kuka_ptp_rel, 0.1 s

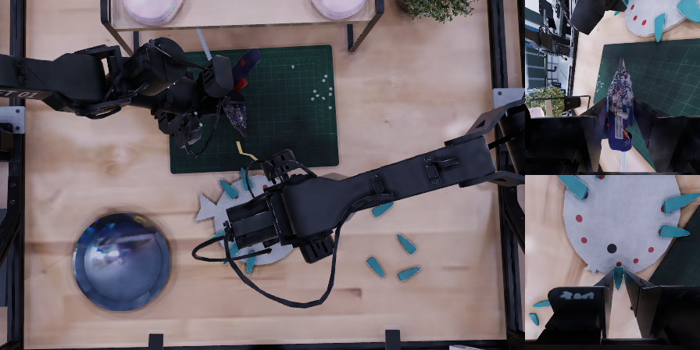R joints 17 126 95 -58 0 -7, -119 -59 34, 0 1 -100, 92 40 0, 14. L joints 12 97 40 14 10 81, 48 47 75, -4 -75 -66, -27 64 -72, 33. Camera -115 -5 844, 6 0 -100, -2 -100 0

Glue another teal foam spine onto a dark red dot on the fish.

R: PTP_REL {A1 -0.04, A2 0.24, A3 -0.30, A4 0.43, A5 -0.07, A6 0.16}
R: GRIP(8.3)
L: GRIP(0.0)
